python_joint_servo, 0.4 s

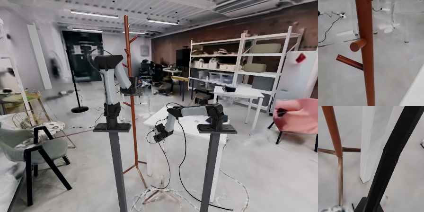R joints 45 199 124 34 10 1, 426 70 649, 65 40 -64, 59 -80 11, 4. L joints -21 88 26 43 -34 -9, 390 259 1125, 94 24 -26, 24 -97 -2, 98. Camera -741 4 1407, 94 3 -34, 3 -100 0
right.servo_j([0.784, 3.481, 2.166, 0.602, 0.180, 0.017])
right.gripper.move(0.004)
left.servo_j([-0.371, 1.532, 0.456, 0.756, -0.593, -0.160])
left.gripper.move(0.098)

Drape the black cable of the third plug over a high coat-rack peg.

right.servo_j([0.791, 3.237, 1.897, 0.627, 0.086, 0.197])
right.gripper.move(0.000)
left.servo_j([-0.412, 1.688, 0.379, 0.889, -0.609, -0.225])
